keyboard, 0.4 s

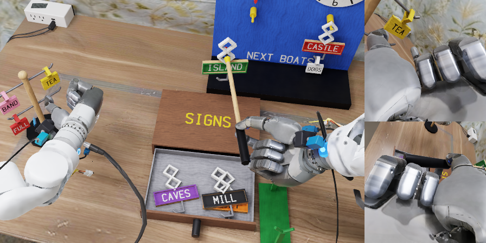R 106 629 457, -88 11 46, -6 -99 11, 12, tips -38 -150 230, -39 -171 232, -15 -140 134, 6 -140 130, 26 -146 123. L -280 729 639, -68 0 73, 73 0 68, 51, tips -47 141 226, -46 204 228, -16 156 126, 5 157 121, 24 162 112. Camera 883, 0 80 60, 100 0 0

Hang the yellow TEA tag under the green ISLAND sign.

R> x12 L> a5 r1 w5 z2
